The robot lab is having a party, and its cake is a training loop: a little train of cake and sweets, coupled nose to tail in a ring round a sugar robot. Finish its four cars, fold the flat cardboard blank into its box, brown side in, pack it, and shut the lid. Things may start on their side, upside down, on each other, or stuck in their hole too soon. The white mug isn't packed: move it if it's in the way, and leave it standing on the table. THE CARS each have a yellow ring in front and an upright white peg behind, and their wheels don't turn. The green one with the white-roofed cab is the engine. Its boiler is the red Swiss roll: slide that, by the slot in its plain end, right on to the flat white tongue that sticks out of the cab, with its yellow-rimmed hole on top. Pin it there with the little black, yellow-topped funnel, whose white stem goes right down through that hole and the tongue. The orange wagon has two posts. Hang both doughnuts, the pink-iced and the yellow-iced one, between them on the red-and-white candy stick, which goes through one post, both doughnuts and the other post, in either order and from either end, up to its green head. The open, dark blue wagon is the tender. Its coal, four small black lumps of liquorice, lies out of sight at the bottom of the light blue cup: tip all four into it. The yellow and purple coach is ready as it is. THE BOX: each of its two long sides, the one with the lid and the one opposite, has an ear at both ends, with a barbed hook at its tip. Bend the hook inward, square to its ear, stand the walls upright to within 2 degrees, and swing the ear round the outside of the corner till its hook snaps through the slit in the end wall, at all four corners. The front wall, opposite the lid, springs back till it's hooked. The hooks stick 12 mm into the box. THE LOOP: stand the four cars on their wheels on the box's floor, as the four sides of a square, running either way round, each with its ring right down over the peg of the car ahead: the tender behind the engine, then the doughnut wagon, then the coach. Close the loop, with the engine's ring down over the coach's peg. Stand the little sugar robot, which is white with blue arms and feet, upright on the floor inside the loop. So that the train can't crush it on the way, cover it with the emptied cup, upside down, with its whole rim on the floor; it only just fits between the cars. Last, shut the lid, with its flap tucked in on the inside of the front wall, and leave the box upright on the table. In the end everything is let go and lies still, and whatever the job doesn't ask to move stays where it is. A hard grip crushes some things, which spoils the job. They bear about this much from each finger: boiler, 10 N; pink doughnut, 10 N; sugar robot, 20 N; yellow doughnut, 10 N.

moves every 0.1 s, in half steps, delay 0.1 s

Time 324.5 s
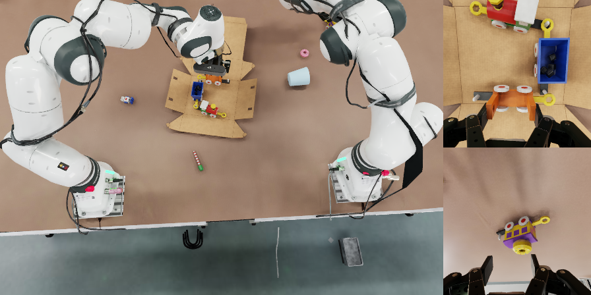C572 R620758486566575489514502599060e594663383 L487769417499600500401499516067e403643356

R516506528502498486500
R510506525500496487500
R506506524500496487500
R504504522500496487500
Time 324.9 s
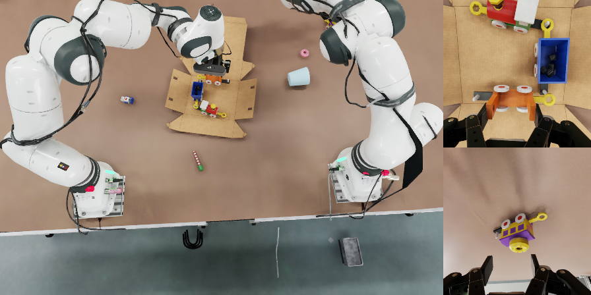C572 R622758488566574489515501599060e595664384 L487769417499600500401499516067e403643356

R505506519500494487500
R505506519499494488500
R505506519500494490500
R499502518501496494500
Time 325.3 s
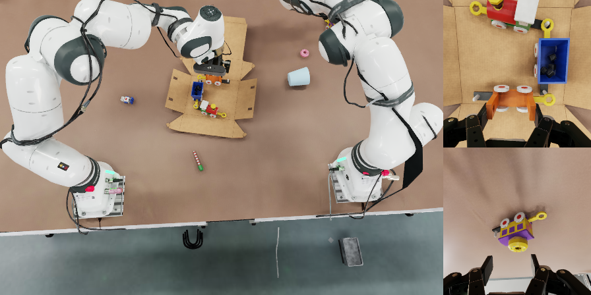C572 R622758488568572489515501599060e594665385 L487769417499600500401499516067e403643356

R497498515
R496494508
R497492502
R498494497
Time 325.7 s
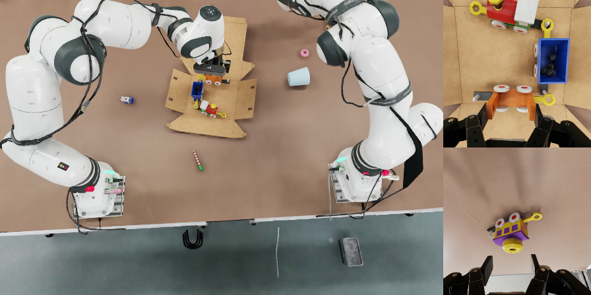C572 R622759491571570491513500599060e594669386 L487769417499600500401499516067e403643356

R499498496
R498500494
R498498494
R498498494
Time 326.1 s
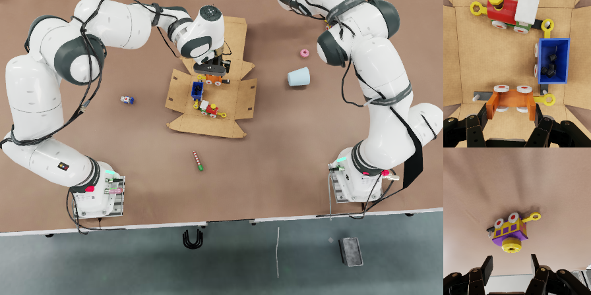C572 R622759491570570491513500599060e594669386 L487769417499600500401499516067e403643356

R501496494
R501496494
R501496494
R501498494
R501500494
R501502494
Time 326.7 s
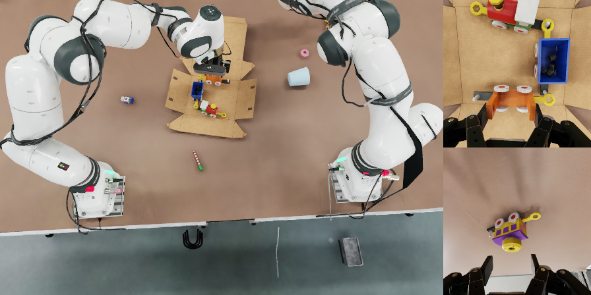C572 R622758491570571491513500599060e594668386 L487769417499600500401499516067e403643356

R502502496
hold
hold
hold
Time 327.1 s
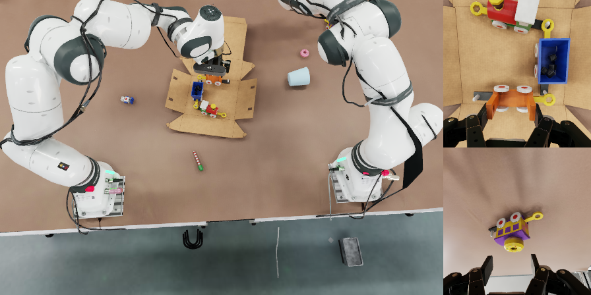C572 R622758490570571490514501599060e594668386 L487769417499600500401499516067e403643356

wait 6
L499504498
L499510496502500499490
L498514494
L496512495
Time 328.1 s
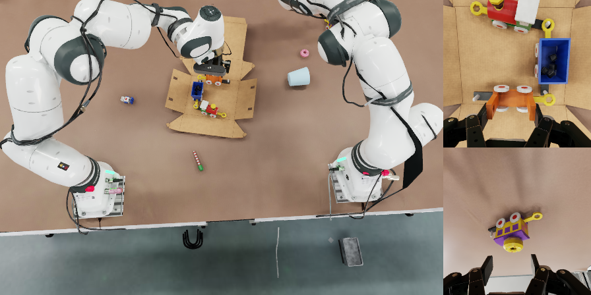C572 R622758490570571490513500599060e595668386 L487770417500600500401500516067e403643356

L495508496
L496504498
L496502501
L496502501
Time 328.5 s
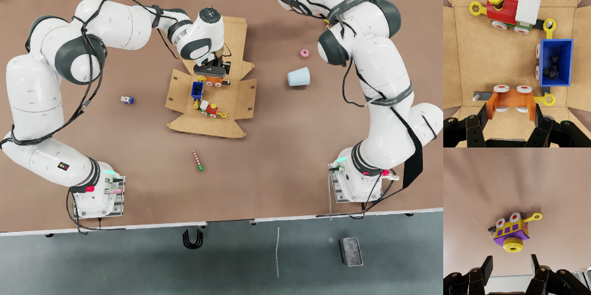C572 R622758490570571490513500599060e594668386 L488771416500600500401500516067e403644356

L494500499
L494500499
L496500501
L496498501
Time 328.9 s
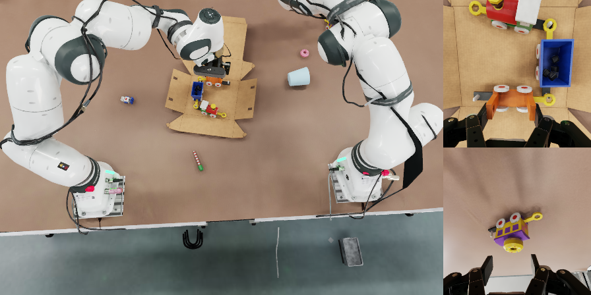C572 R622758490570571490513500599060e594668386 L487771416500600500401500516067e403644356

L497498500
L497496500
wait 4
L499504498
L499512498
L500518500
L502522499
L504524499
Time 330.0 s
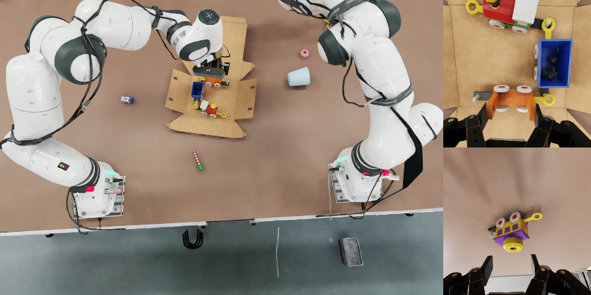C572 R622758490570571490513500599060e594668386 L487772416500600501401500516067e403644356

L507526499
L508526501
L510522500
L511520501
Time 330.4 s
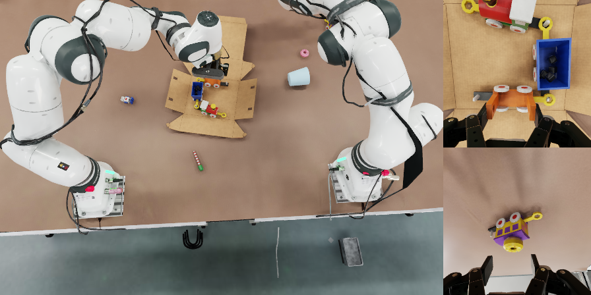C572 R622758490570571490513500599060e594668386 L486774416500600501401500516067e403644357

L511518501
L511516501
L511514501
L511514501
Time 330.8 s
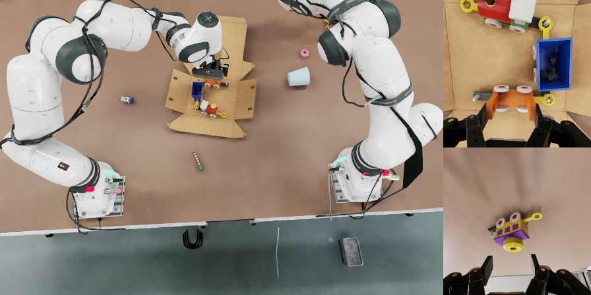C572 R622758490570571490513500599060e594668386 L486775416500600501401500516067e403644357

L511510504
L509504505
L508500507
L504500505
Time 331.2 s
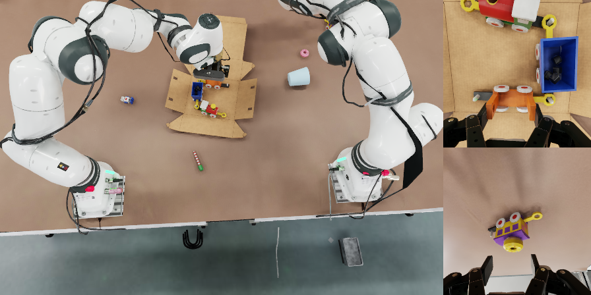C572 R622758490570571490513500599060e594668386 L487776416500600501401500516067e404645357

hold
hold
hold
L496500498
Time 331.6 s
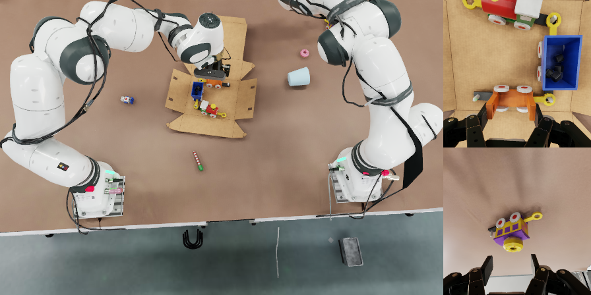C572 R622758490570571490513500599060e594668386 L487776417500600501401500516067e404646358

L496500498
L496500498
L496500498
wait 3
L499500498500498500514
L499500498500498500514
L499500498500498500514
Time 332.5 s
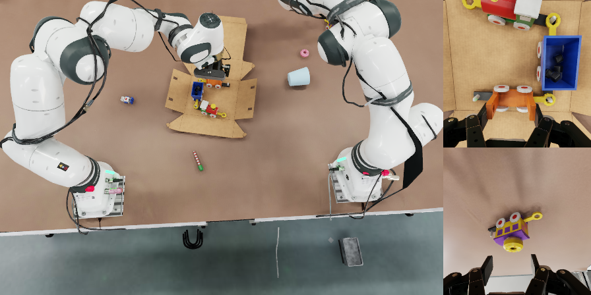C572 R622758490570571490513500599060e594668386 L487776417500600501401500515067e404646358

L499500498500500500508
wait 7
L502472499
L502444499
L500418497
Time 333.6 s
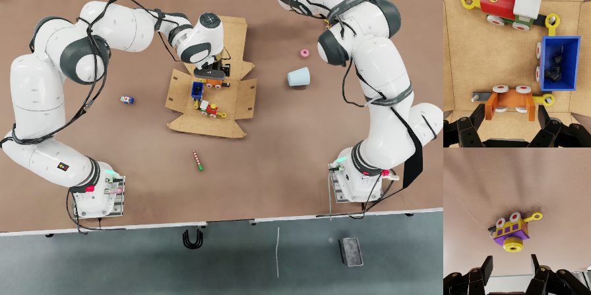C572 R622758490570571490513500599060e594668386 L487776417500600501401500515080e404645357

L499396496
L495416494
L493442491
L493472491493498498500
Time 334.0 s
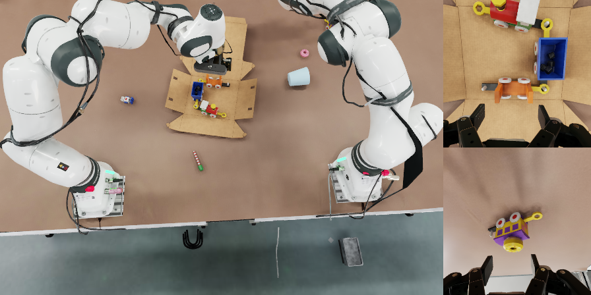C572 R622758490570571490513500599060e594668386 L488764418499600504401498516080e403641354

L493492488493498498500
L495498486492498496500
L495498486492500496500
L494496489495500496500
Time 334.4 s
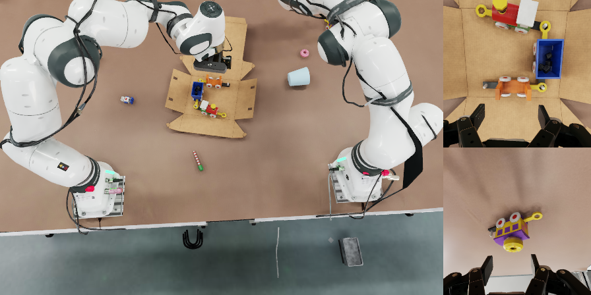C572 R622758490570571490513500599060e594668386 L488763417499600503401499514080e402640353

L495496494
L498494497
L499494496
L500494497
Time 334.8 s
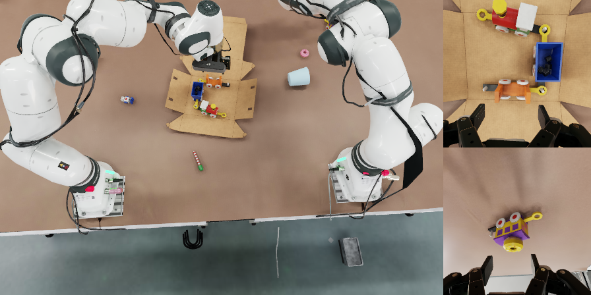C572 R622758490570571490513500599060e594668386 L487763416500600501401500514080e401640354

L499494498
hold
hold
hold
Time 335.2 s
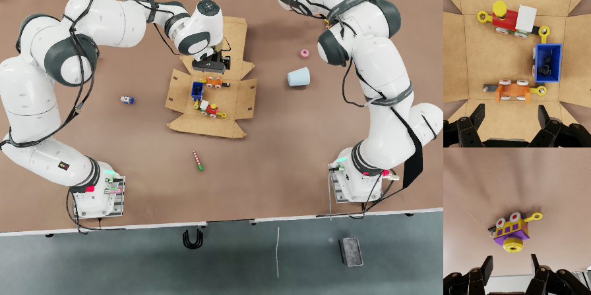C572 R622758490570571490513500599060e594668386 L487762416500600501401500515080e401639353

hold
L501504502
L502502503
L502502503
L502502503
L502502503
L510496480500484503460
L517490457502468506460
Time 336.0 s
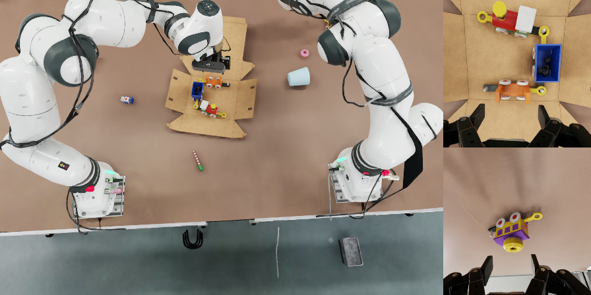C572 R622758490570571490513500599060e594668386 L487762416500600501401500514080e401639353

L521488436503454510460
L523486422504446512476
L517486418507444512493
L510486421508444514500
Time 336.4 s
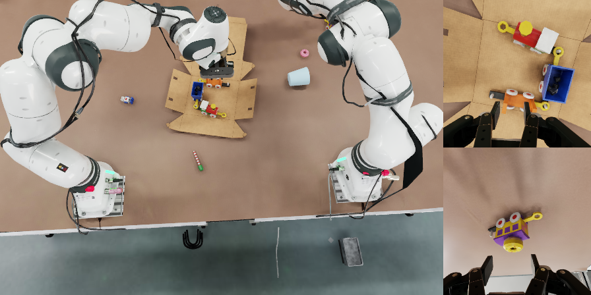C572 R622758490570571490513500599060e594668386 L491762408498600501400498493038e403638349

L504488426510444513500
L500490429510444513500
L500492432511442511500
L499494433513442510500
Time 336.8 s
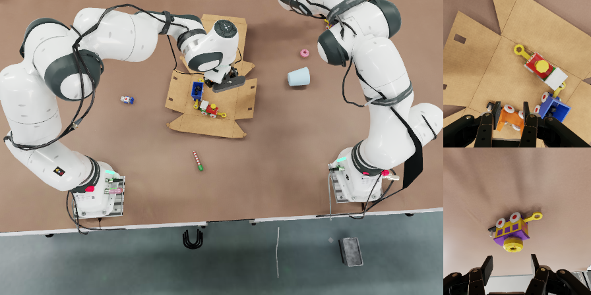C572 R622758490570571490513500599060e594668386 L494761397494600503405495469037e407636344

L497494434515444509500
L495494435515444509500
L494494436517444509500
L492492438517444509500
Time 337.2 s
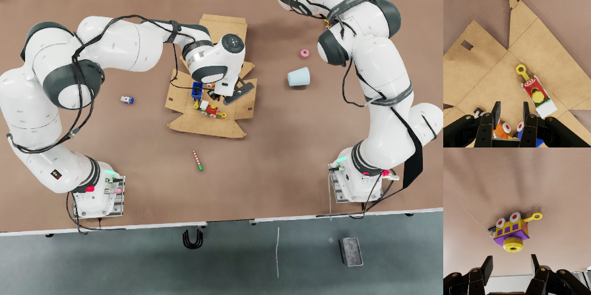C572 R622758490570571490513500599060e594668386 L496761385489599505420494440037e409634338

L492492441519446508500
L491494443521446507500
L490494445522446506500
L488494449523448507500
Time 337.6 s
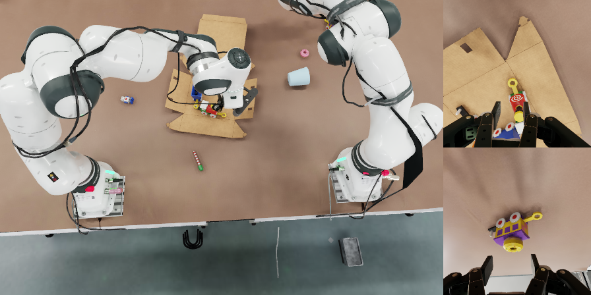C572 R622758490570571490513500599060e594668386 L496761374486599507441497419037e411632333

L486494450525448506500
L486494453526448505500
L486494453528448504500
L484494454528448504500
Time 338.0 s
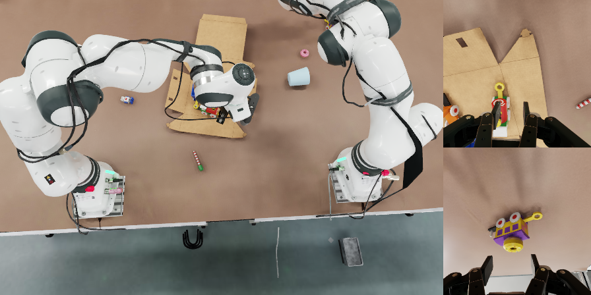C572 R622758490570571490513500599060e594668386 L496762365482598510466503406037e412631328

L484492457528450501500
L484492457528450501500
L484492459529450498500
L484494459529450498500
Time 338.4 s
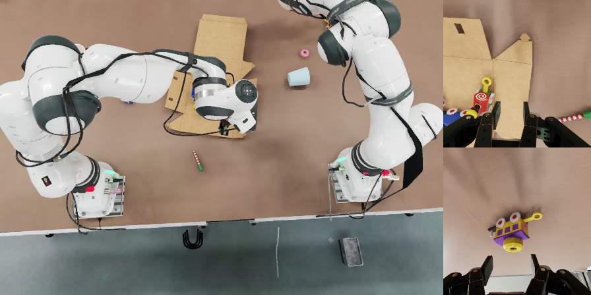C572 R622758490570571490513500599060e594668386 L495763356480597514493513401037e413630323

L482494461530450497500
L482494461530450497500
L481492462532452495500
L482492463531452494500
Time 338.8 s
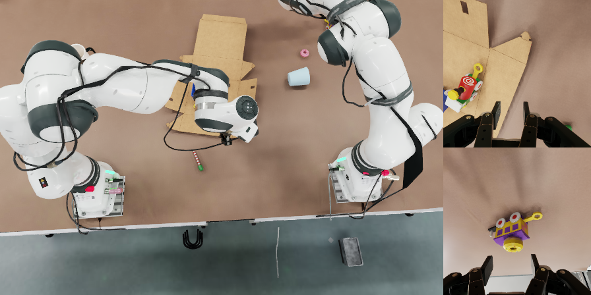C572 R622758490570571490513500599060e594668386 L494763348478596518520522405037e413629319

L483492465532452493500
L481492466531452491500
L481492466533452490500
L481494466533452490500
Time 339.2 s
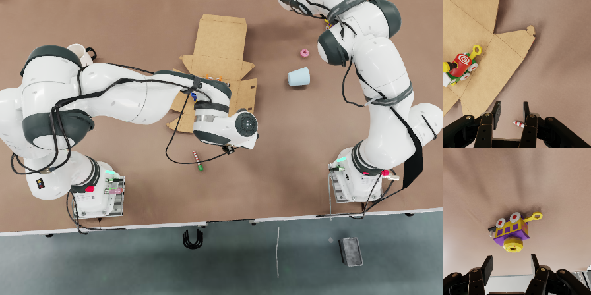C572 R622758490570571490513500599060e594668386 L492764340476595522545531416037e413628315

L480492468533452487500
L481492469533454487500
L481492469532454485500
L481492472532454485500
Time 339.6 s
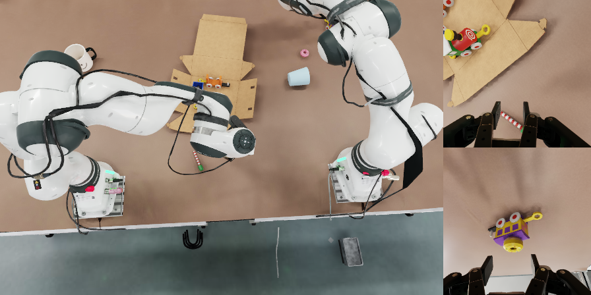C572 R622758490570571490513500599060e594668386 L490765333476593526564536432037e412628312

L481492472532454485500
L480492475531456484500
L486492485526470488500
R506506498 L491490495523478490500
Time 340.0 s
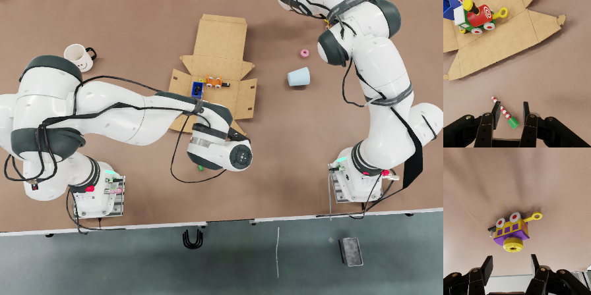C572 R622758490570571491513500599060e594668386 L487766326475592530583537457037e412627309

R512512499 L493488501519484492500
R516516498 L495488504519486492500
R519518495 L495488504518488494500
R519518492 L495488504518490494500
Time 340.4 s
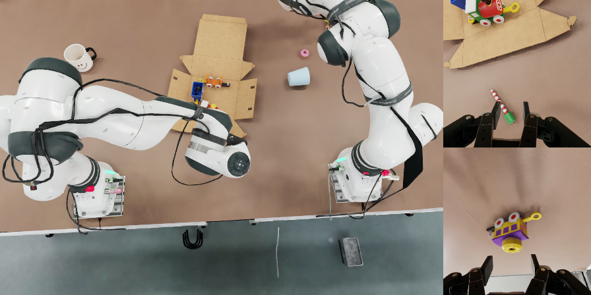C572 R623759491570570491513500599060e594668386 L486767323475591532588535468037e412627307

R520518490 L495488504518490494500
R520518490 L495488504518490494500
R517514489 L496488505515494496500
R511510489 L499486508513498497500
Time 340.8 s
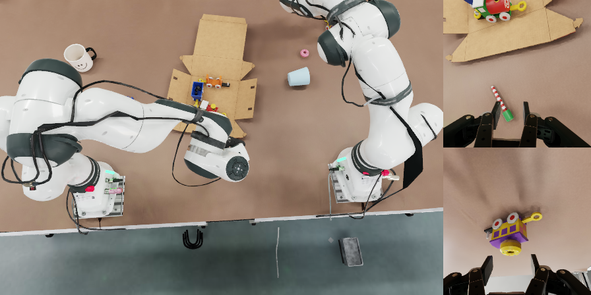C572 R625762491571570491513500599060e595669387 L485767322475591534591534475037e412627306

R507506489 L501486512512500499500
R505504491 L501486512512500499500
R504502492 L501486512512502499500
R504502492 L501486512512502499500
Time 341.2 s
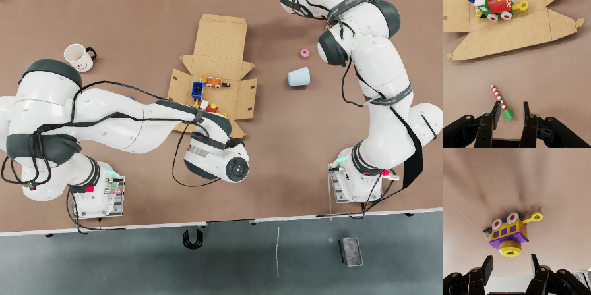C572 R626762491571570491513500599060e595669387 L485767322475591534591534476037e412626306

R504502492 L502488509509502498500
R504500492 L501492504506500498500
R502498493 L500496503
R498496494
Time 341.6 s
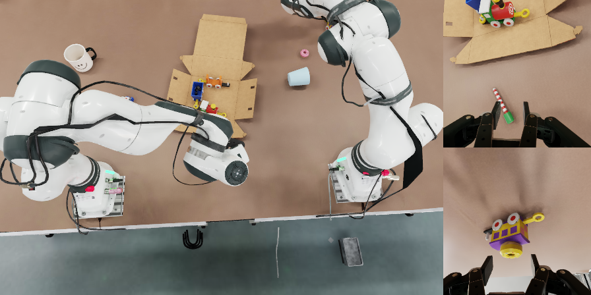C572 R627763490571570491513500599060e595669387 L485765323476589538591534477037e411626305

R496494495
R496494495
R496496495
R498498497
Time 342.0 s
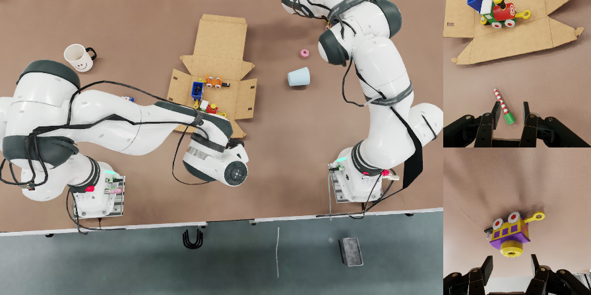C572 R627763490570571490513500599060e595668387 L485765323476589539591534478037e411626305

R496500498
R498502501
hold
hold
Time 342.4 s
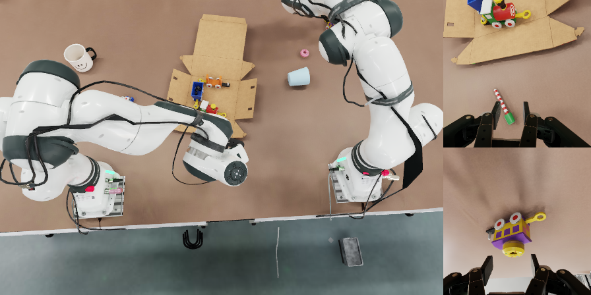C572 R626762489570571490513501599060e595667386 L485765323476589539591534478037e411626305

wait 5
R516514501503500500500 L497504487505486494500
R529526498 L490506475512472486500
R535532496 L485508464517464482500
R536530495 L480510458520460480500
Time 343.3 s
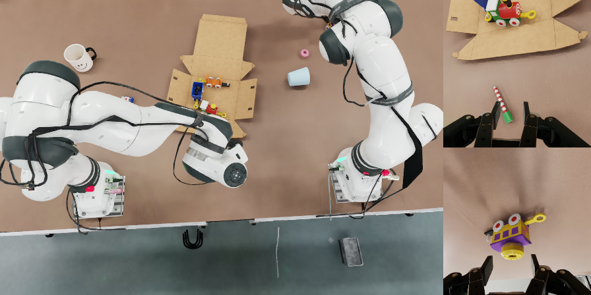C572 R628765489569572491513500599060e596667386 L484766322476589539594531487037e411626305

R529524495 L478510456520458477500
R522518498 L477510460520456477500
R513510500 L479510466519458475500
R507504502 L479508473516464478500
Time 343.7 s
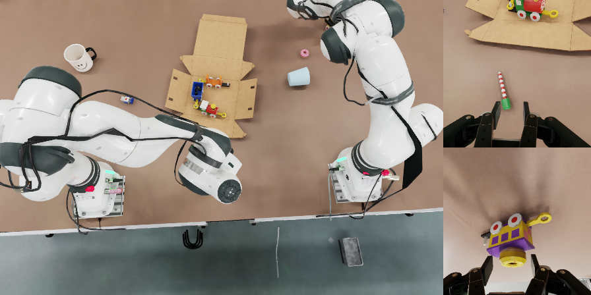C572 R632769488569572491514500599060e597667387 L481768315477587543597519512037e411626302

R505500504 L484506479514470482500
R502500503 L486506485511476484500
R502500503 L490506490509480488500
R502500503 L491506492509482488500
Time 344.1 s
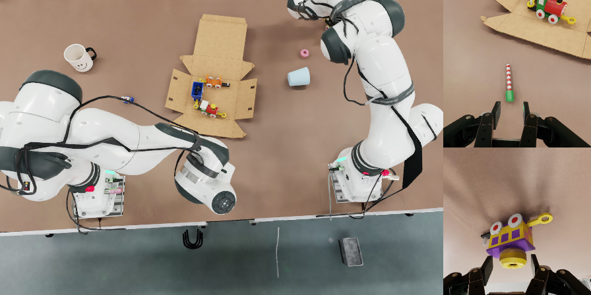C572 R632769488569572491514500599060e597667387 L479769311478586546596510527037e411626300

R504500502 L491508492507482489500
L491510489507484489500
L494508492507488492500
L496506495504494495500
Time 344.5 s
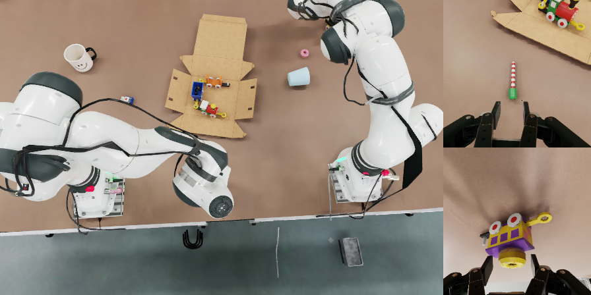C572 R633769489569572491513500599060e597667387 L478770309479586547593502537037e410626299

L497504500
L500504503
L501504504
L501502504
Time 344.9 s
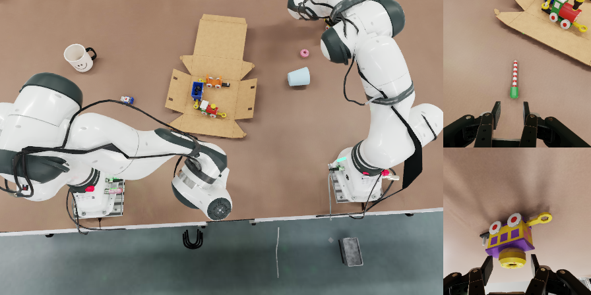C572 R633769489569572491513500599060e597667387 L477771309480586547592500539037e410626298

hold
hold
hold
hold
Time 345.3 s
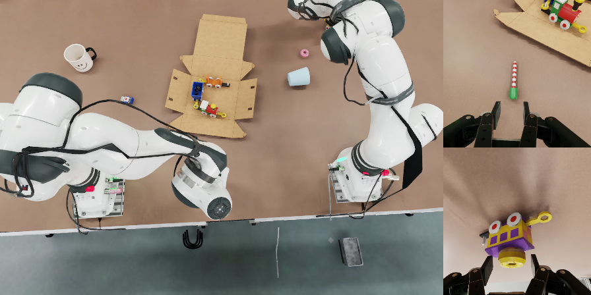C572 R633769489569572491513499599060e597667387 L477771309480586547592500539037e410626298

hold
hold
hold
R498500501500500500480 L496522511
R498500501500500500480 L492538519
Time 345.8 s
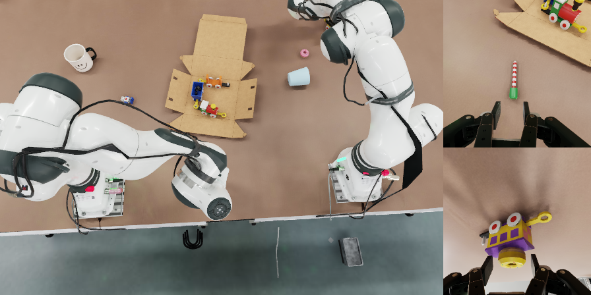C572 R633769489569571491513499599060e597667387 L477771309480586548592500539037e411626298

R498500501498500501481 L489548521
L489552521
L492548519
L495542516
